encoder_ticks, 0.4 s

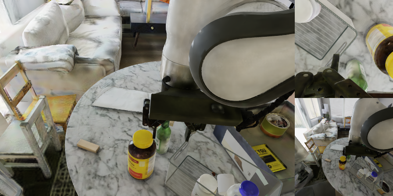R joints 20 13 -2 -112 0 127 59, 577 193 207, 0 1 -100, 66 75 0, 75. Camera 381 445 569, 59 -51 -62, -62 -79 6
2275,2201,2030,778,2046,3491,2725,75

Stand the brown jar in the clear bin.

2267,2303,2041,926,2043,3441,2636,78
